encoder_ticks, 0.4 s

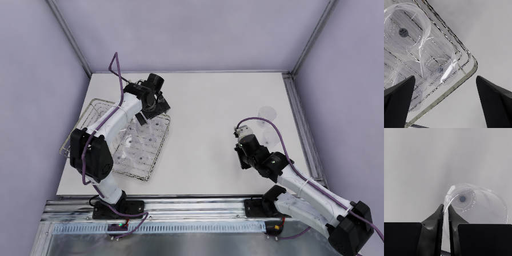R joints 37 47 30 -36 13 13, 186 -199 94, 61 19 -77, 33 -94 4, 7. L joints -25 99 87 -58 -16 -54, 355 164 163, 43 11 -90, 51 -85 14, 85. Camera -177 5 960, 51 0 -86, -1 -100 -1
2470,2582,2391,1638,2194,2194,7,1769,3170,3043,1392,1863,1430,85

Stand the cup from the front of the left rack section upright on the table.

2468,2582,2391,1638,2195,2194,0,1770,3168,3033,1383,1854,1422,84
